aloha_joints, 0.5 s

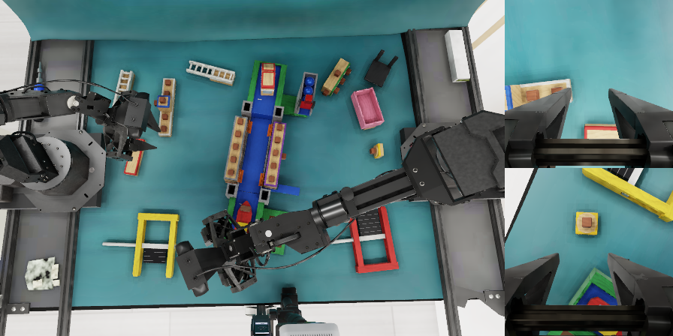R joints 19 32 -10 2 37 -4, -207 89 92, -19 47 -86, 92 40 1, 49. L joints 33 -25 67 -41 31 75, 67 239 73, -7 -49 -87, -99 17 -1, 38. Camera -164 7 800, 21 0 -98, -2 -100 0
[0.579, -0.433, 1.171, -0.708, 0.540, 1.317, 0.59, 0.336, 0.559, -0.171, 0.033, 0.652, -0.076, 0.77]

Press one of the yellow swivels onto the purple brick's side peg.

[0.579, -0.433, 1.171, -0.708, 0.540, 1.317, 0.58, 0.333, 0.652, -0.208, 0.030, 0.604, -0.063, 0.77]
